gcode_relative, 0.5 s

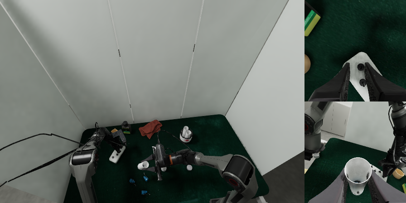R 196 80 225, -1 97 -25, 95 9 31, 31. L 412 253 61, 15 -30 -94, -90 -44 -1, 25. Camera -80 37 975, 70 -4 -71, -8 -100 -3

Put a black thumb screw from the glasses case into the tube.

T1 G91 G1 X0.0 Y0.0 Z0.0 A0.0 B0.0 C0.0 S0.0
T2 G91 G1 X0.2 Y0.1 Z0.1 A0.4 B-0.1 C0.4 S0.0
